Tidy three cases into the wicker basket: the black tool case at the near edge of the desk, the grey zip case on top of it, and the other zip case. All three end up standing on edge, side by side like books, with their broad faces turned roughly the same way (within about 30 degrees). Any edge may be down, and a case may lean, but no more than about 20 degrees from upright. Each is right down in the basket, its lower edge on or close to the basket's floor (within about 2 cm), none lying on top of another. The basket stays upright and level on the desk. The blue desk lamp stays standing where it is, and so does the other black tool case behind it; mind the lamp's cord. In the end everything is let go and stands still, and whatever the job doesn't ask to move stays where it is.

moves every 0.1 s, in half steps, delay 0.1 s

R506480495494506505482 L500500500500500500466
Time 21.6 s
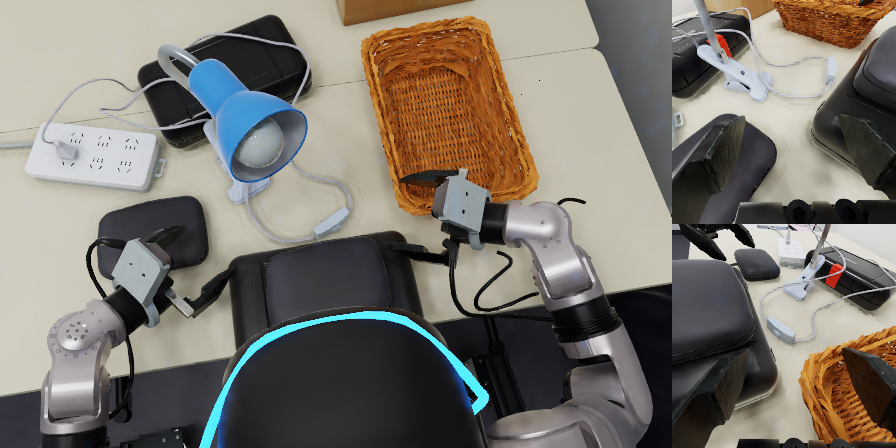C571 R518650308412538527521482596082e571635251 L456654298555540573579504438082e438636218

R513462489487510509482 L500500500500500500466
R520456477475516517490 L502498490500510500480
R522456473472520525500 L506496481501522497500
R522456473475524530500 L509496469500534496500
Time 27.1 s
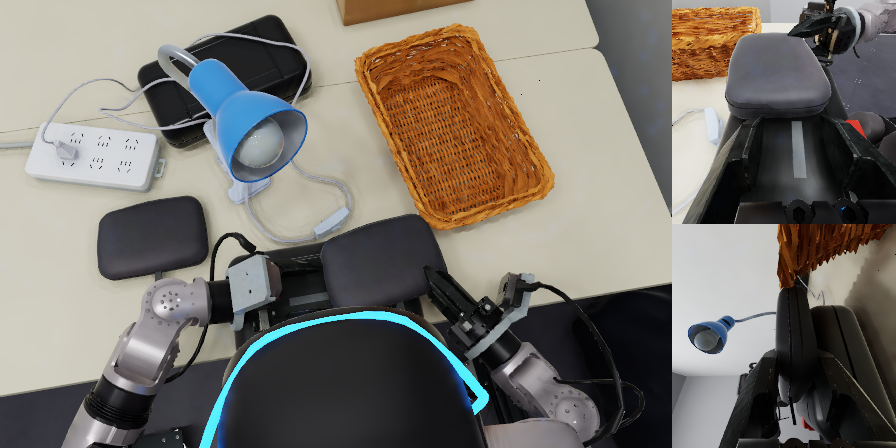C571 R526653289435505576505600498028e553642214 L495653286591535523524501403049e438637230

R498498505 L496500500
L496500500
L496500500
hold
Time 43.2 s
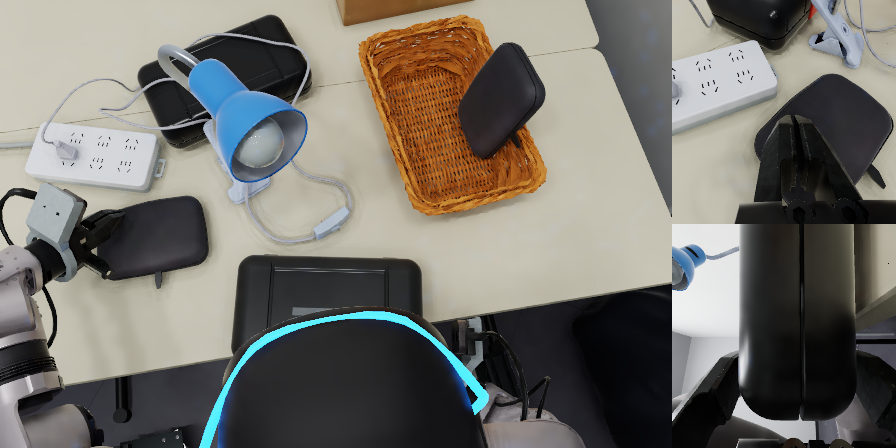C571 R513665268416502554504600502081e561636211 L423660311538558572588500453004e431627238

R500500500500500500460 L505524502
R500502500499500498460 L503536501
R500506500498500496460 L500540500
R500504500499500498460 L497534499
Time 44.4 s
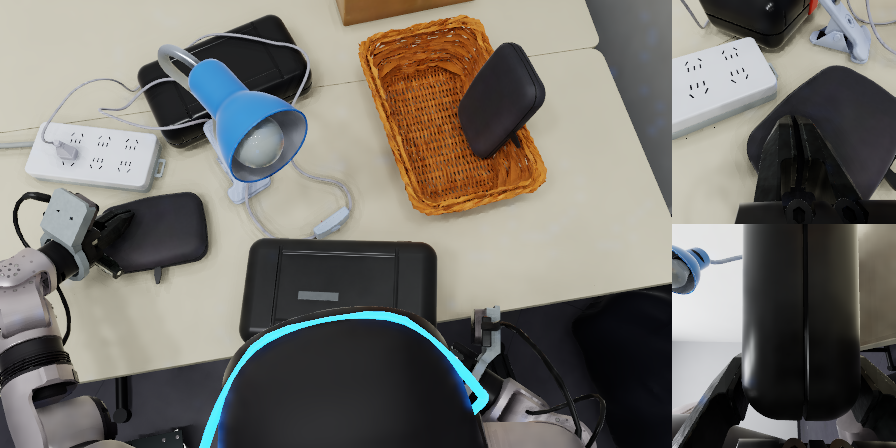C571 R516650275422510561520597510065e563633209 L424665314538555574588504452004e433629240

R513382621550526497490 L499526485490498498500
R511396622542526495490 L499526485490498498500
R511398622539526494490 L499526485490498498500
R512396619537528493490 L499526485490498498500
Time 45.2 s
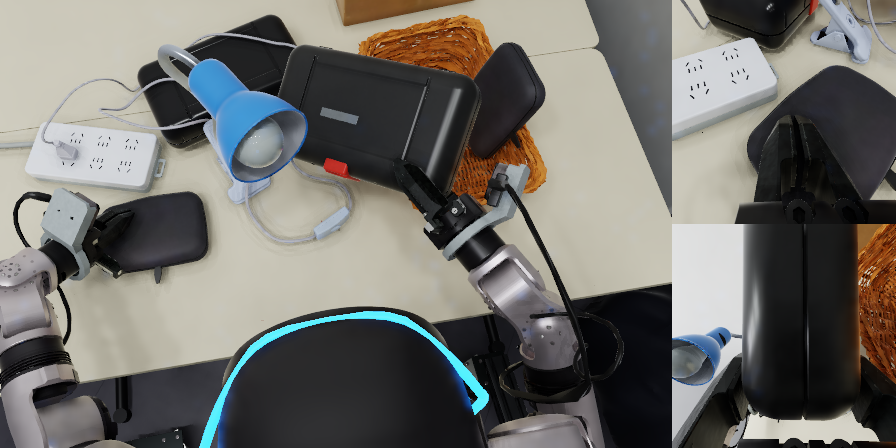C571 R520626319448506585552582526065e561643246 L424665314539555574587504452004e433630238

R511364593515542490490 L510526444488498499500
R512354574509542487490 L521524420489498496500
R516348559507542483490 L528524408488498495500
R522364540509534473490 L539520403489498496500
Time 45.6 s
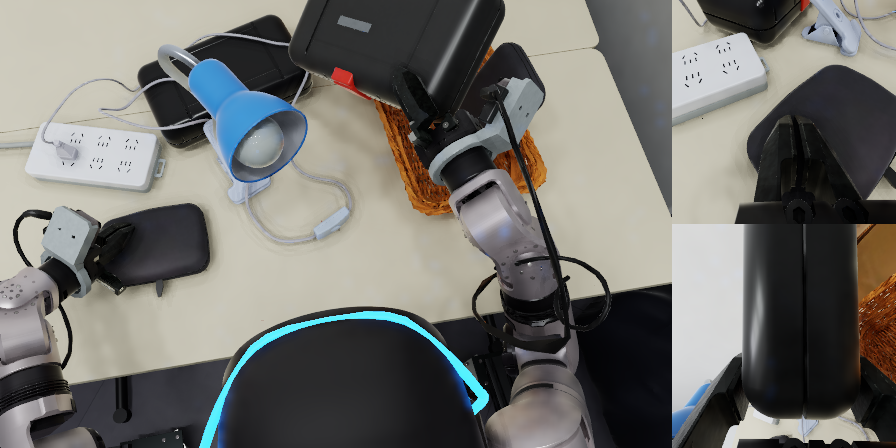C571 R521608334473514595568573508065e556635267 L426664305537554576588507452004e433631229

R524380526511522468490e486406572 L546522403487498496500
R528408515515508459490e505424542 L558522411487498496500
R525422510517498458490 L566522418488498495500
R530428505523492457490 L578522428487498493500
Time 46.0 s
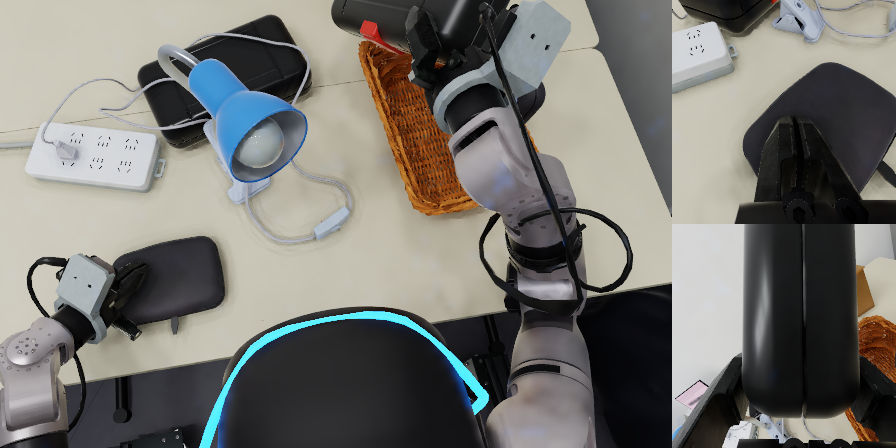C571 R527599338487522597586551500065e556622278 L435664292537554576588507452004e435631214

R526430503525486461490 L584522436486498494500
R521436501528482462490 L590522447487498496500
R518440500526480462490e525464496 L594522455487498496500
R520446499526482467490e520472495 L597522465487500497500
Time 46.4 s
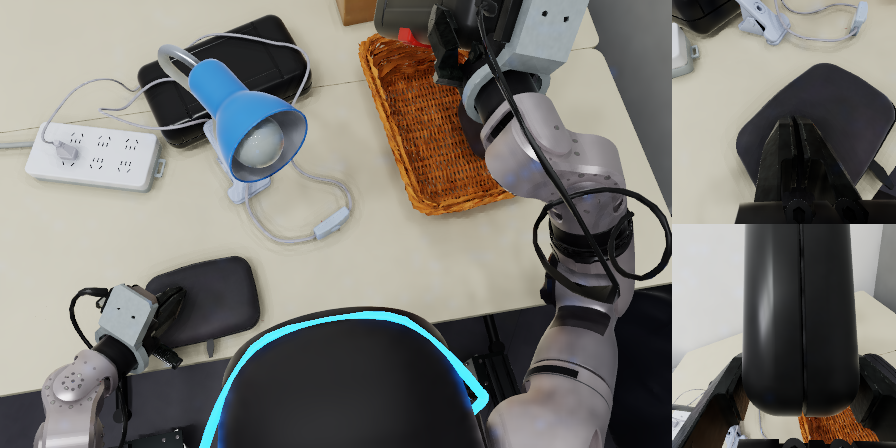C571 R532597339484522596597523511065e563616277 L449664285537553576588506454004e440632205

R528446502527486469490 L599524471486500498500
R535444503529492477490 L598524476486500498500
R535450503526494480490 L598524481486500498500
R528448502525494492490 L582524481486502498500
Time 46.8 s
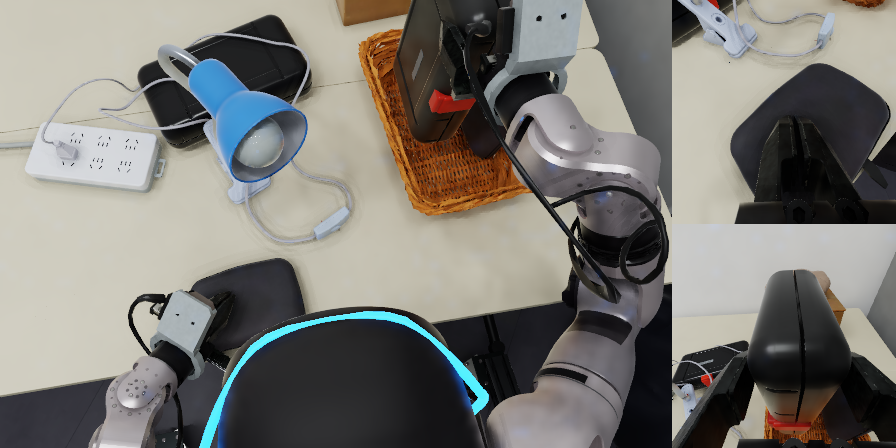C571 R536601339479524595598500521064e567615274 L466664285536553577589506454004e444635205

R528440502528496497490 L568524480486502498500
R521432501527500505490 L539524479486502498500
R512428501526502507490 L522524476486502498500
R506424499525502510490 L509524478487502500500
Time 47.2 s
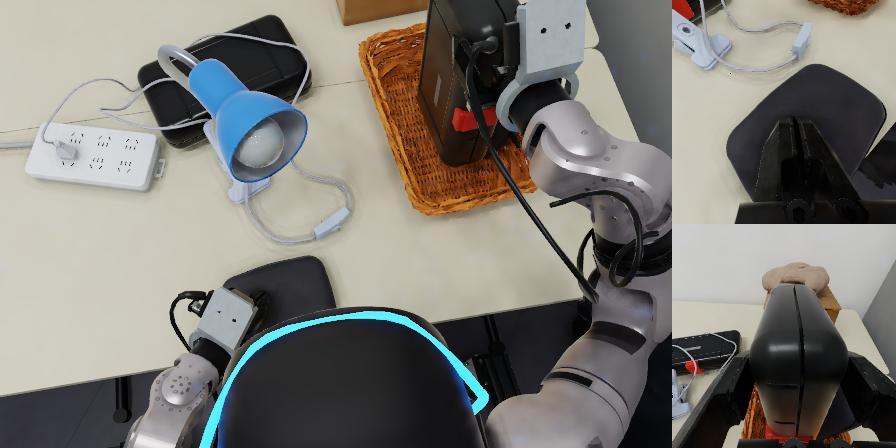C571 R538603340478524595597494524064e570615272 L473665285537553576588505453004e446639207

R506424499525502510490 L507522479488500499500
R507426501523502511490 L507522479488500499500
R507426501523502511490 L507522479488500499500
R507438501521502510490 L507522479488500499500
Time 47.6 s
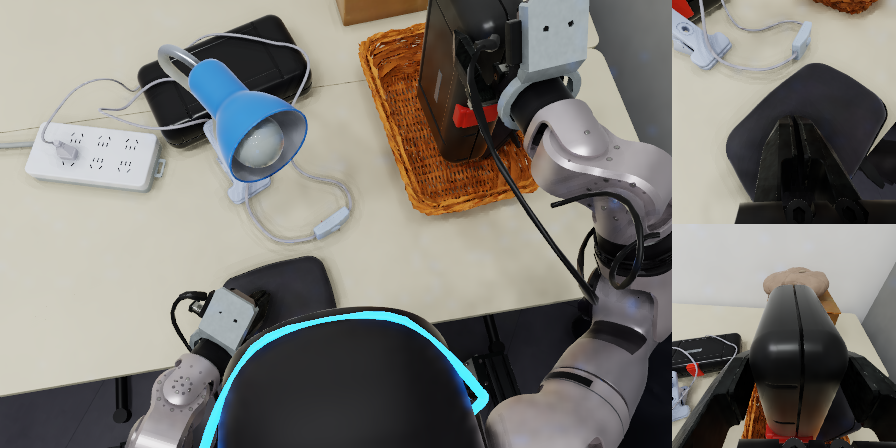C571 R538598340478519596597495524064e570614272 L473665285537553576588505454004e446639207

R506462499513502507490 L507522479487500497500
R502486499 L505522479487500497500
R497494499 L505522479487502497500
R497496499 L507522479486502498500
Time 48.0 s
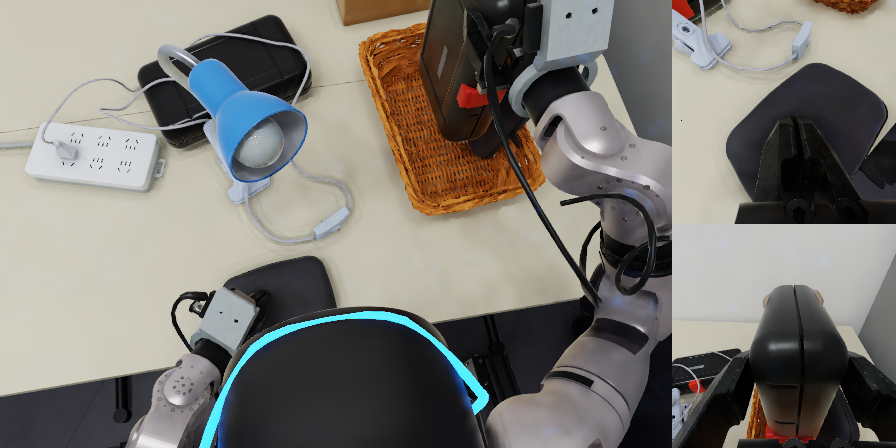C571 R539594340478513597597496522064e570613272 L473665285537553576588505454004e447639207

L506522477486502498500
L505522478487500500500
L505522478488500499500
L505522478488500499500
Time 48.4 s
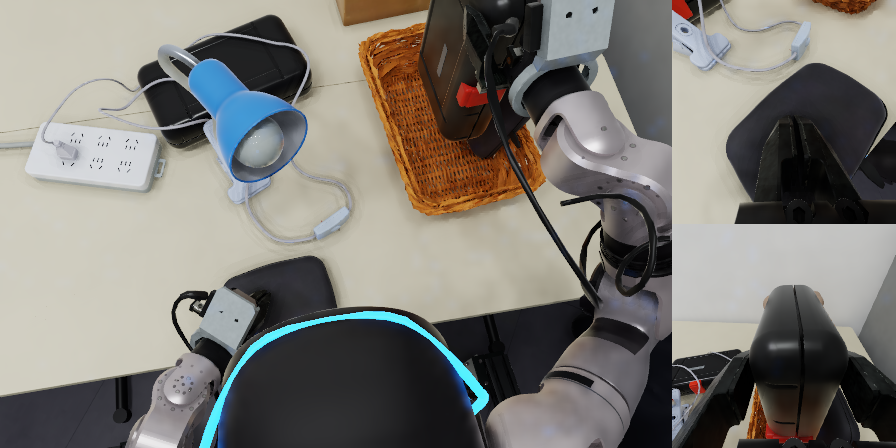C571 R539593340478513597597496522064e570613272 L473665285537553576588505453004e447639208

L504520480488500499500
L505520482488500499500
L505520482488500499500
R500514504 L505520482488512499500
R499528507 L505520482488524499500
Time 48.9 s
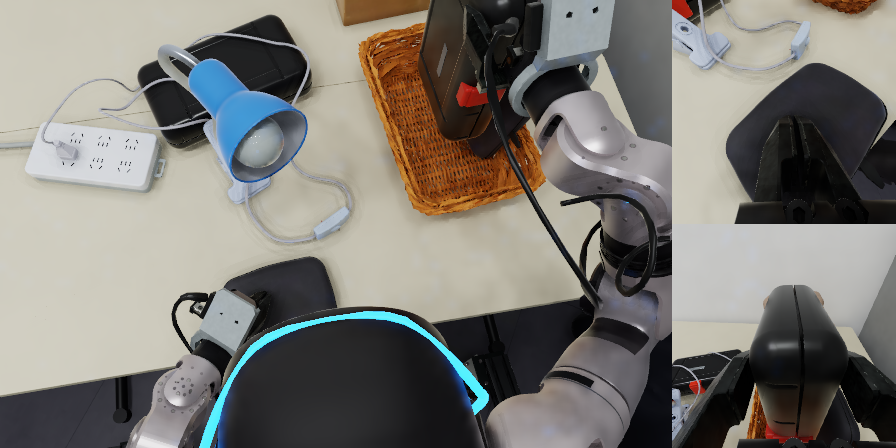C571 R539594340478513597597497523064e570614272 L474665285538553576588505452004e445638208

R500548513502500499490 L505522482488538499500
R501558515504500498490 L503520483488544499500
R502556513 L503520483487548500500
R499550507506500499490 L500520482487548500500
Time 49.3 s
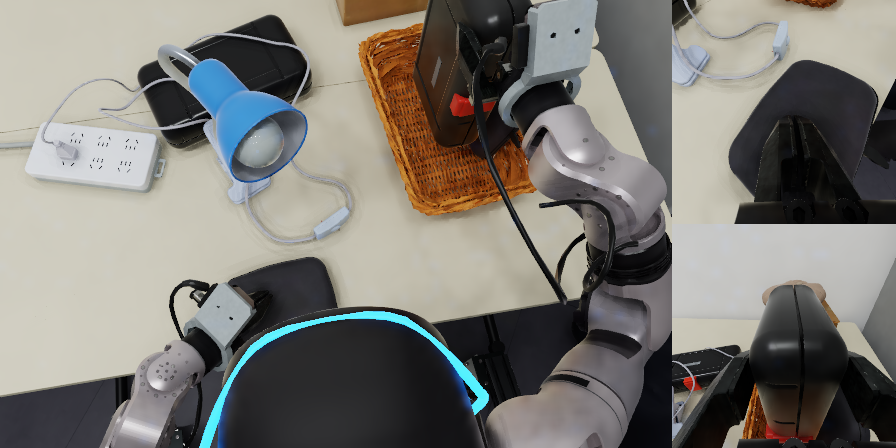C571 R539604342478513597597497523064e570620269 L475665286556555563571507430004e439635213

R502542504507500501490 L500522482487548500500
R503540501507500501490 L497522481488548499500
R504534500 L495522480487548500500
R504530500 L495522480487548500500
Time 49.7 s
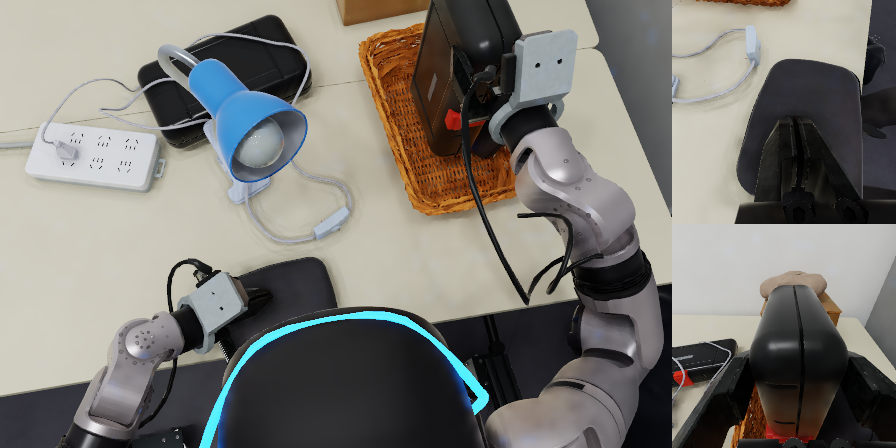C571 R540613342478511597597498522064e571625265 L476665286572555542547507412004e435633220

R503524501 L517522480487530502500
R500524500 L538522483490512503500
R500522500 L565522483490502503500
R501520502 L581522482488500504500
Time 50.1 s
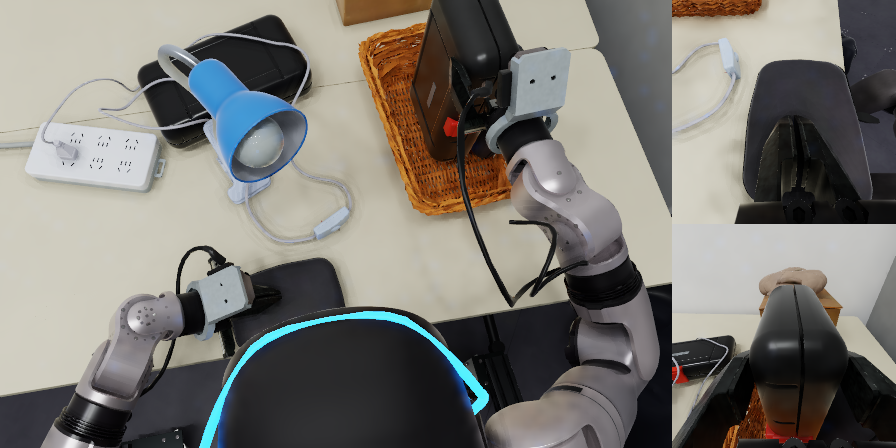C571 R541615342478508597597498523064e571627263 L484665286578554532534506406004e435634226

R500520500 L587522481488498504500
R500520500 L588524479487498506500
R502520499 L587524477487498506500
R502522499496500496490 L586524475488500508500
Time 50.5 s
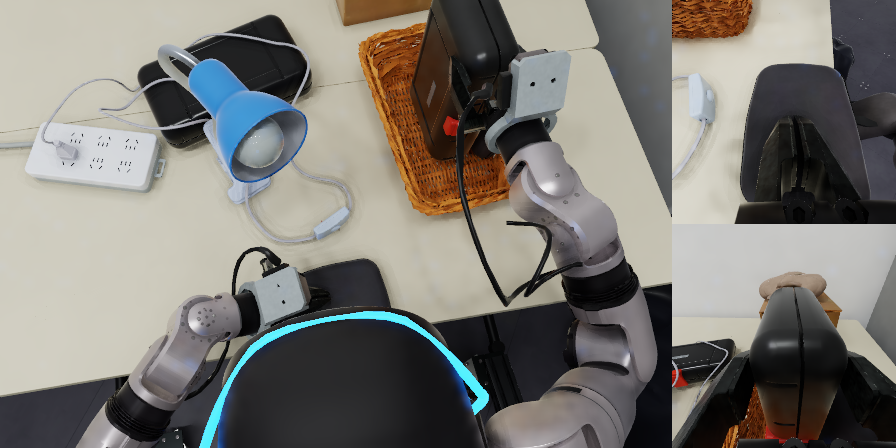C571 R541615343477507597597498523064e570628263 L501665285578554532535505406004e442640232

R502520499494500496490 L586524475490500507500
R502520499494500496490 L585524473490500507500
R502520499494500496490 L584524472490498507500
R499520498495500498490 L583526470491498509500
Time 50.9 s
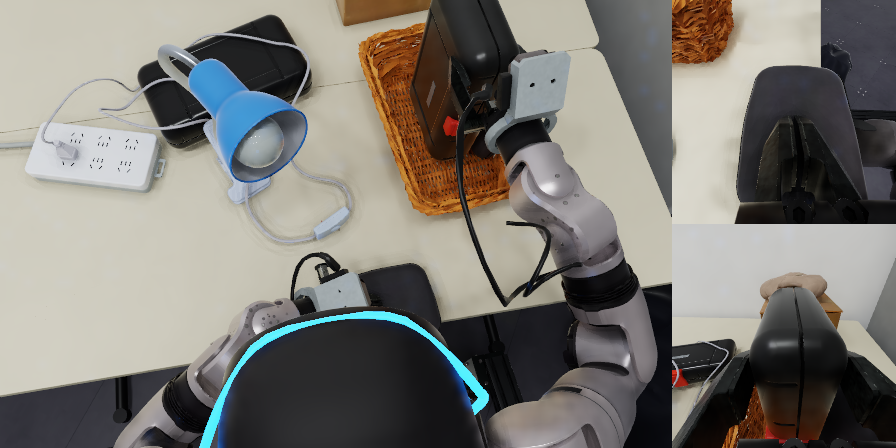C571 R541615343477506597597498523064e571628262 L517665283578554531535504406004e452645237

R502518499495502498490 L567526473491500509500
R500518500495500498490 L548526476494502510500
R499516498495500498490 L522524482494502510500
R499516498 L506524486493500508500
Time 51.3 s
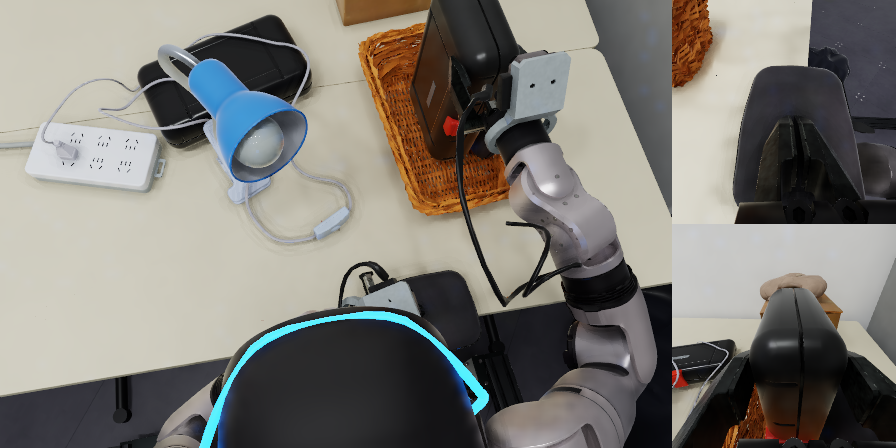C571 R541615343477506597597498523064e570628262 L528665281578554531535504406004e461648240

R499514498 L498522487493500508500
R500514500 L496520488492500506500
R500514500 L496520487492500506500
R500512500 L496518487492500506500
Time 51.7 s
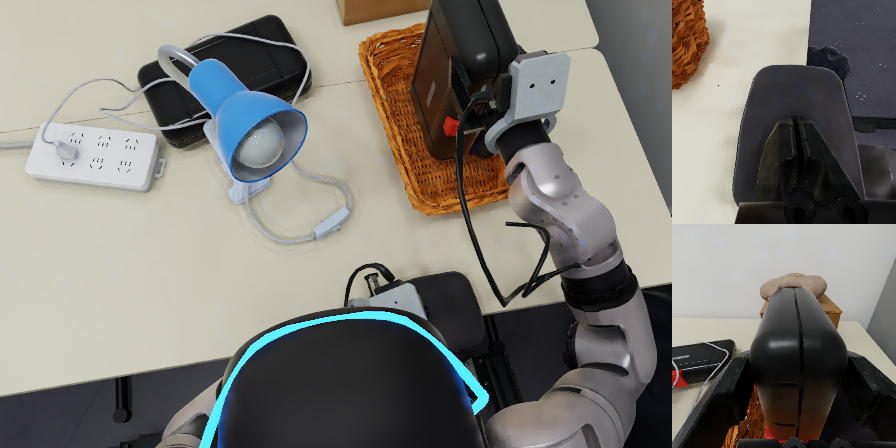C571 R541615343477506597597498523064e571628262 L529665281578554531535504406004e462648240

R500512500 L496518487492500506500
R500512500 L496520487492500506500
R500512500496500497518 L494520487492500506500
R500512500496500497518 L494520487492500506500
R499508498497500499515 L496520487492500506500
R498482501506500504500 L496520487492500506500
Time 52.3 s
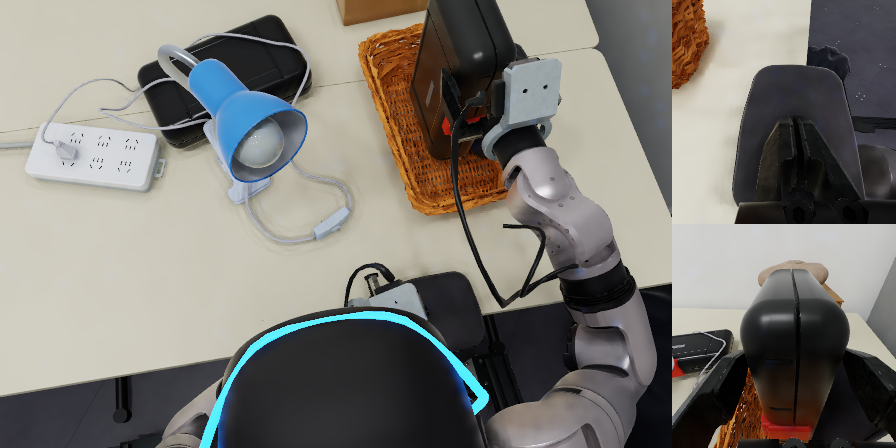C571 R541620342478511597597496523081e571629262 L529665281578554531535504406004e462648240

R498482501506500504500 L496520487492500506500
R498484501 L496520487492500506500
R497488499 L496520487492500506500
R505492470 L494520487492500506500
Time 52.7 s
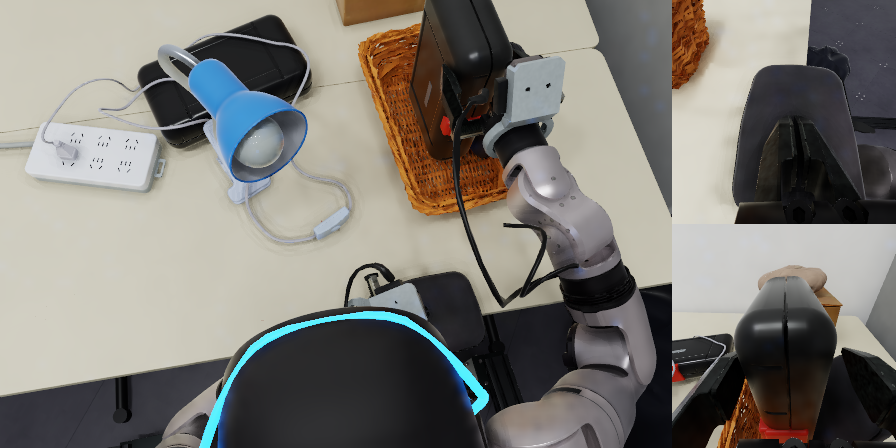C571 R541618343478508597597497523081e571629260 L529665281578554531535504406004e462648240

R514492442 L494520487492500506500
R518502406495496512500 L496520487492500506500
R520504387493492521500 L496520487492500506500
R515516387488490535500 L496520487492500506500
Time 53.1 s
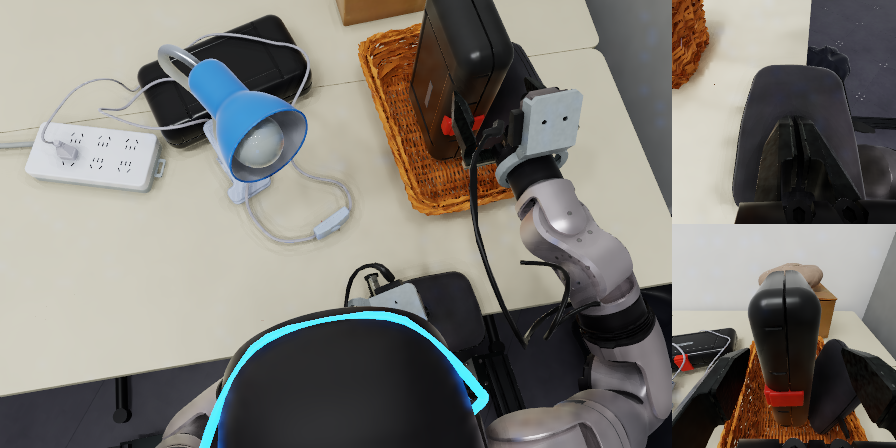C571 R545620328477511597597502523081e574631249 L529665281578554531535504406004e462648240

R511522396488490544500 L496520487492500506500
R507532407486490549500 L496520487492500506500
R510540412485490546500 L494520487492500506500
R507546416482488545500 L494520487492500506500
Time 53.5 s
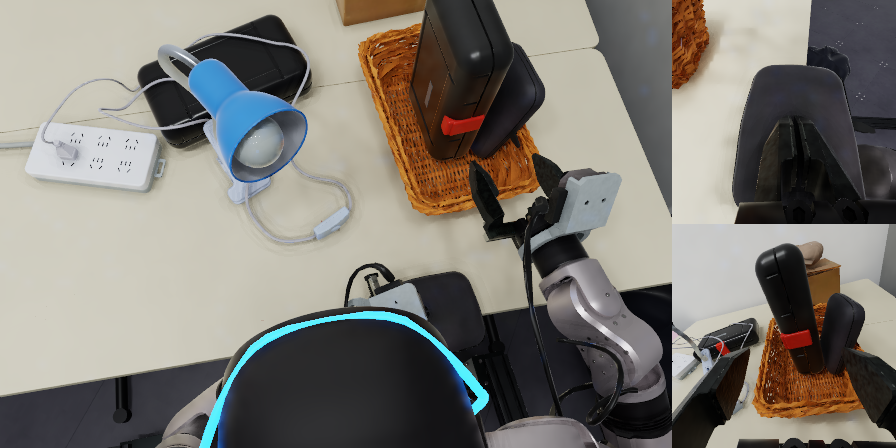C571 R548628311470514595592531524081e573634228 L529665281578554531535504406004e462648240

R507552416480488546500 L496520487492500506500
R507558416478490546500 L496520487492500506500
R509562415477490547500 L496520487492500506500
R514570412474492546500 L496520487492500506500
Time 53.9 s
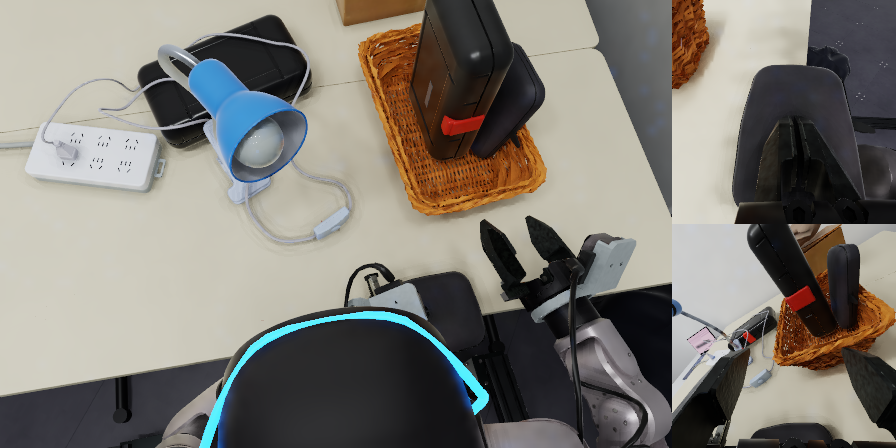C571 R550638296461515591578557524081e567632211 L529665281578554531535504406004e462648240

R516576407472492547500 L496520487492500506500
R520582401473492549500 L494520487492500506500
R521590398473492549500 L494520487492500506500
R520590401473494549500 L496520487492500506500
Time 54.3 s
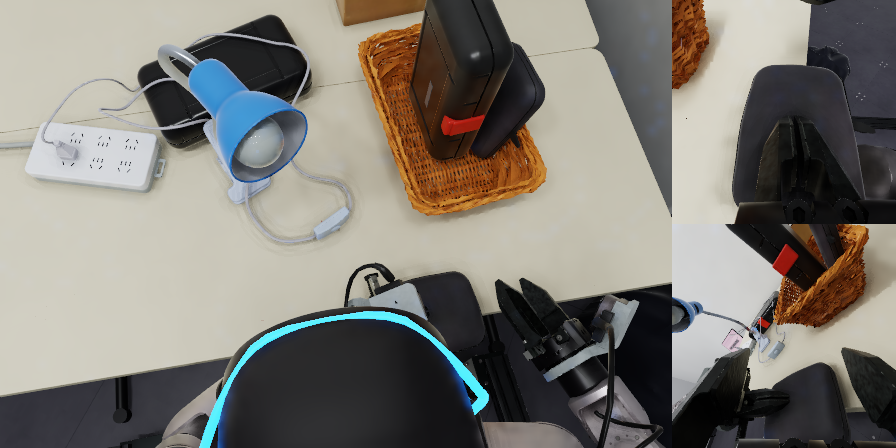C571 R553650280452514587558579519081e562628203 L529665281578554531535504406004e462648240

R517588404473494549500 L496520487492500506500
R508576418474494551500 L496520487492500506500
R501564430474494551500 L494520487492500506500
R488548450475494548500 L494520487492500506500
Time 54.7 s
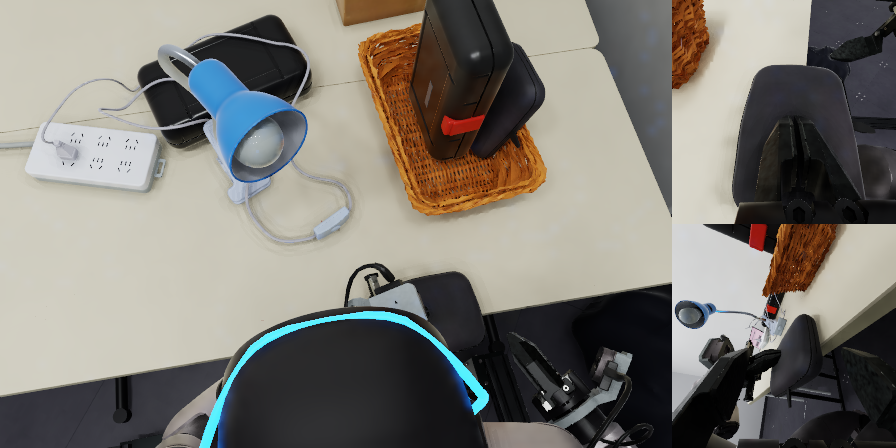C571 R554663268445509583532594511081e563628203 L529665281578554531535504406004e462648240

R483540462476494546500 L496520487492500506500
R469530487478494538500 L496520487492500506500
R458526505480496532500 L496520487492500506500
R455518522484498521500 L496520487492500506500
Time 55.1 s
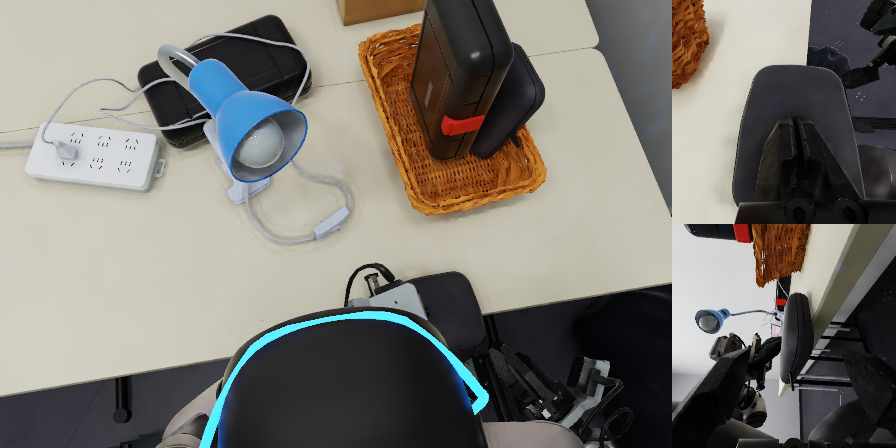C571 R549667268439503579511599504081e564632207 L529665281578554531535504406004e462648240

R458512528487502515500 L494520487493500508500
R465506524490502507500 L494520487492502506500
R470502520494502505500 L494520487492500506500
R482502504494500505500 L496520487492502506500
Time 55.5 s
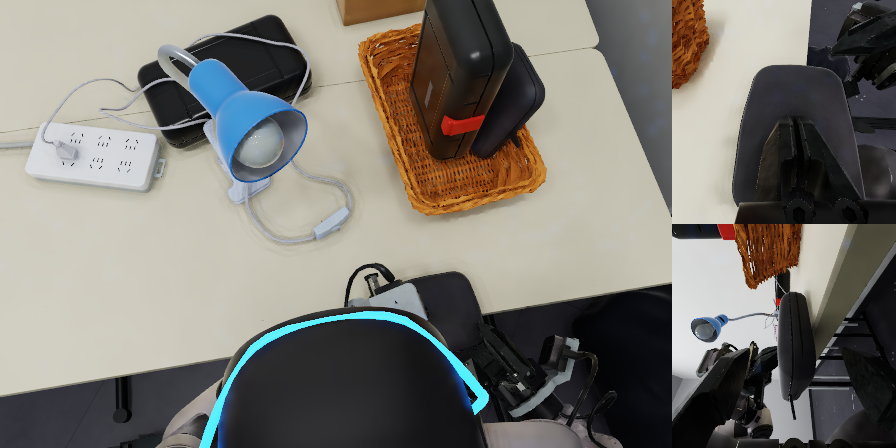C571 R543669274439504579507600501081e562635210 L529665281578554531535504406004e462648240

R490502494494500505500 L496520488492500506500
R495504489494500505500 L496520487492500506500
R495502489496500504500 L496520487494500505500
R496504488496500504500 L496520487494502505500
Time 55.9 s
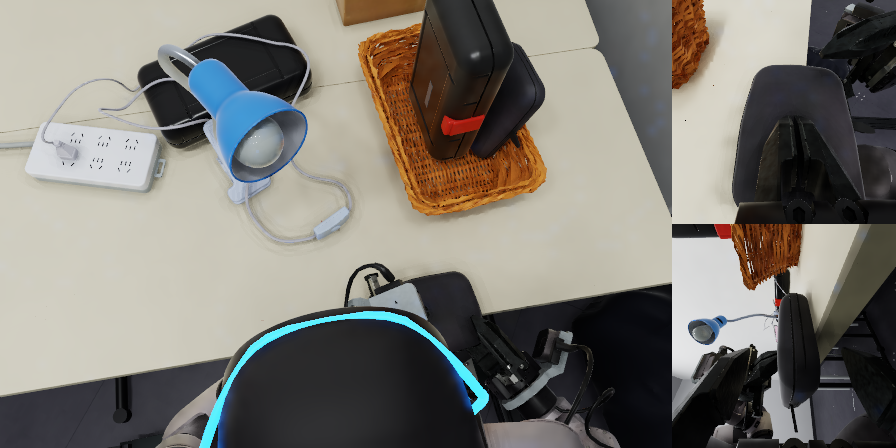C571 R542669275439504579507600500081e561636210 L529665281578554532535504406004e462648240

R496504488496500504500 L496520487492502506500
R498502492 L496520487493502508500
R499502494 L496518487493500508500
R500502496 L496520487492500506500
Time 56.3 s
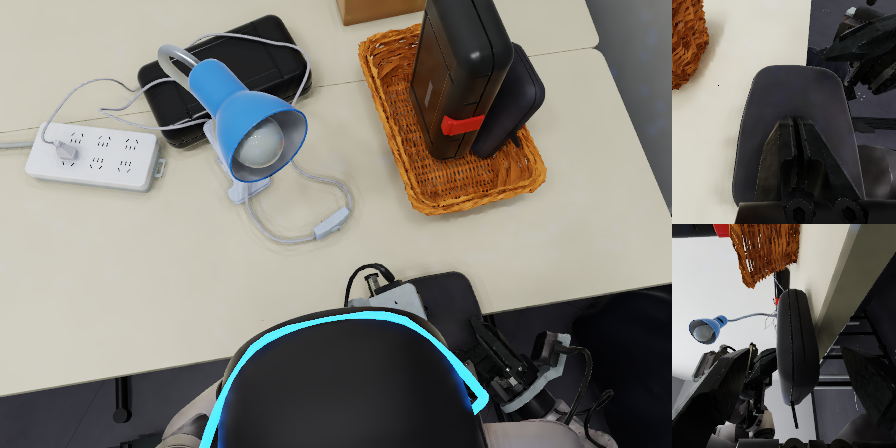C571 R542669274439504579505600499081e561636210 L529665281578554531535504406004e462648240

L494520487492500506500
L496520488492502506500
L494520487492502506500
R500500500500500500460 L496520487492502506500
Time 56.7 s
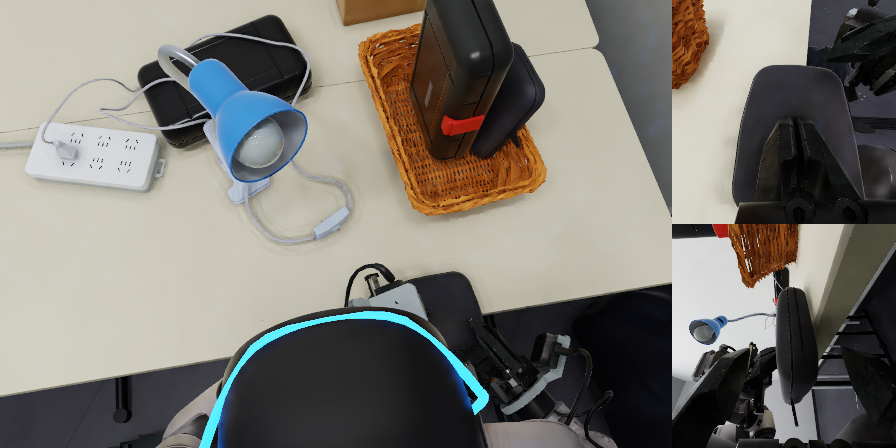C571 R542669274439504579505600499081e561636210 L529665281578554531535504406004e462648240

R500500500500500500460 L496518488494500505500
R500500500500500500460 L495520489494500505500
R500500500500500500460 L496518487494500505500
R500500500500500500464 L496518487494500505500
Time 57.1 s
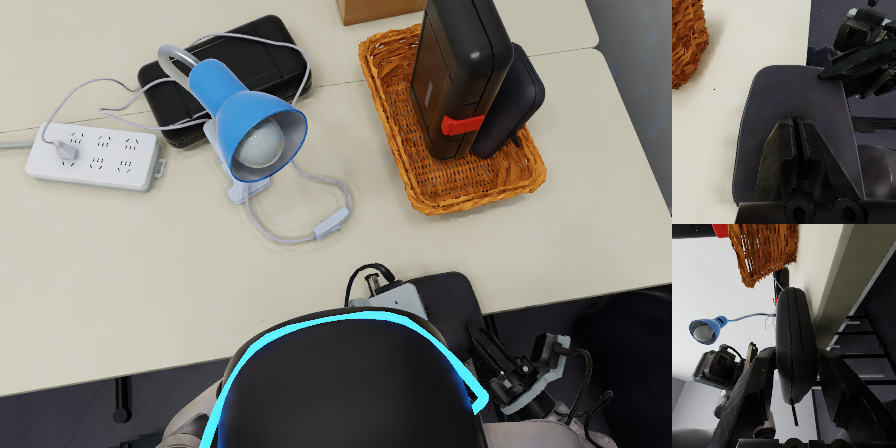C571 R542669273439504579505600498028e561635209 L529665281578554531535504406004e462648240

R500500500500500500473 L494520487493500508500
R500500500500500500473 L494520487493500508500
R500500500500500500473 L494520487493500508500
L489494496492500506500
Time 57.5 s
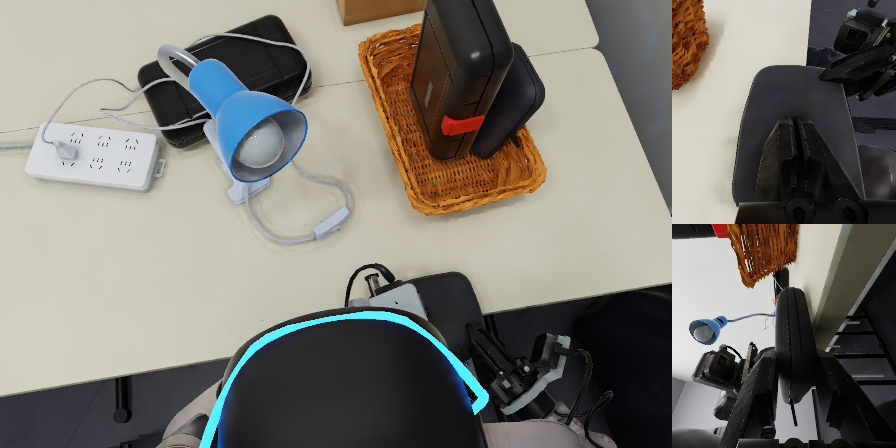C571 R542669273439504579505600498028e561635209 L529665281578554532535504406004e462648241

L486470503494500505500
L459448516496496500500
L438430528501492493500
R497470508504500496490 L421428530504488485500
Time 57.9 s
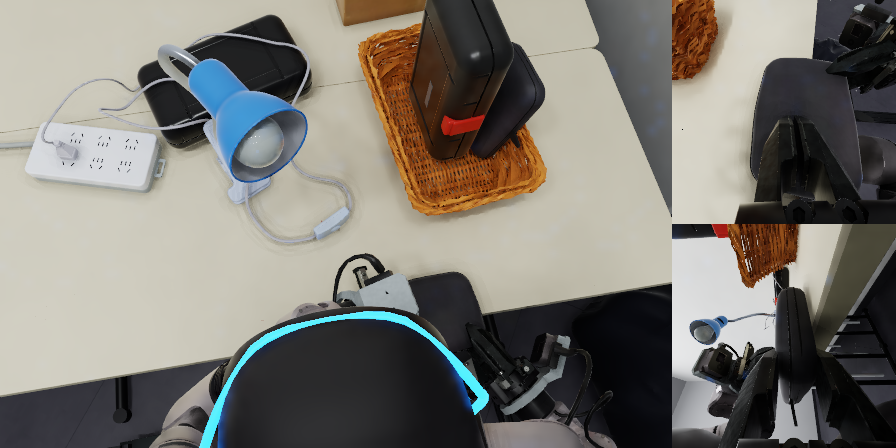C571 R542669273439504579505600498028e561635209 L521660284575558532538502407004e459646243

R494440514508502489490 L407440528505482484500
R486404534521504479490 L396454525508480485500
R478382554530506471490 L394458521511478486500
R475380566536506464490 L394462519512478488500
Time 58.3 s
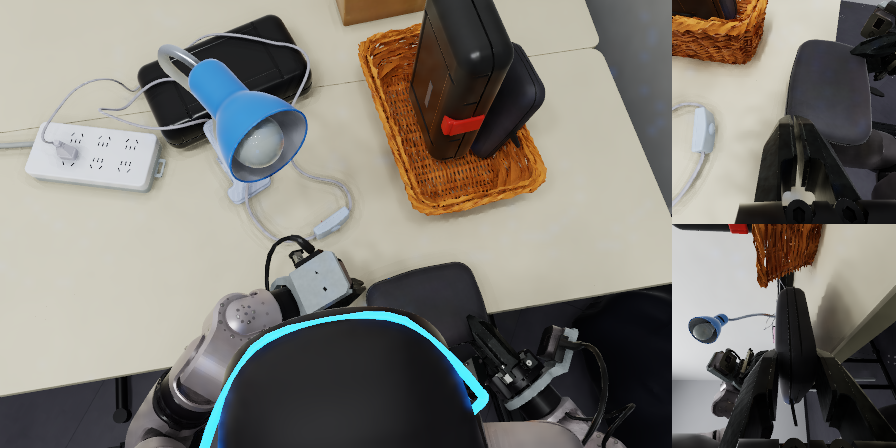C571 R540657278441506581517598505028e560633206 L502654287573554542550499413004e450644237

R474384569539508463490 L391464519513476487500
R471394572539508461490 L394468517514476488500
R470398575537508462490 L397472513513476489500
R468402583536506460490 L408476512512480492500e481482449
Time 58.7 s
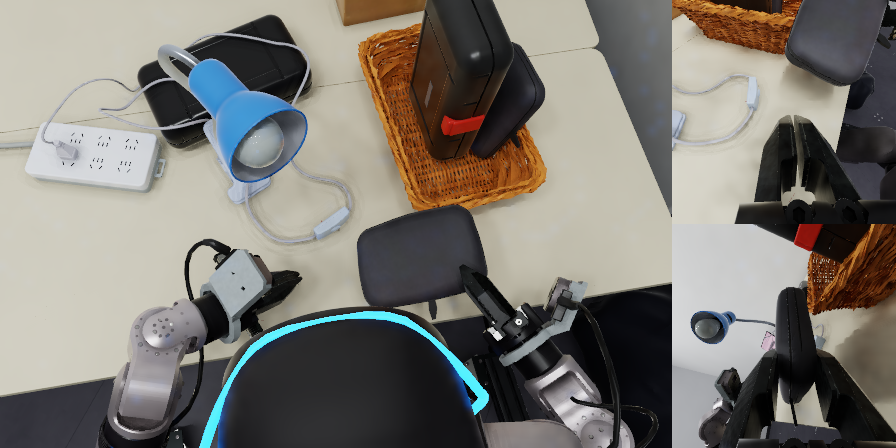C571 R536639291445502584541588525028e560637212 L482650289569547555562499422004e444642225

R466406588534504461490 L413482510513480494500e485482456
R465416596531506460490 L428484507511484495500
R462426599527506460490 L438486506511486495500
R468444592522510455490 L451488504507490496500
